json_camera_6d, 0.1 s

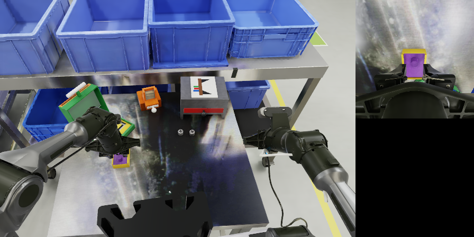R 259 58 713, -4 1 100, -100 4 -4, 20. L -199 118 788, -2 51 86, -99 9 -8, 34. Camera 739, 0 -66 -76
{"right": {"position": [0.259, 0.058, 0.713], "rotation": [0.041, 0.999, -0.011, -0.998, 0.040, -0.037], "gripper": 0.020}, "left": {"position": [-0.199, 0.118, 0.788], "rotation": [0.113, 0.855, -0.505, -0.993, 0.087, -0.076], "gripper": 0.034}}

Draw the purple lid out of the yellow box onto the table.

{"right": {"position": [0.259, 0.058, 0.713], "rotation": [0.042, 0.999, -0.009, -0.998, 0.041, -0.037], "gripper": 0.020}, "left": {"position": [-0.199, 0.118, 0.788], "rotation": [0.113, 0.855, -0.506, -0.993, 0.087, -0.076], "gripper": 0.034}}
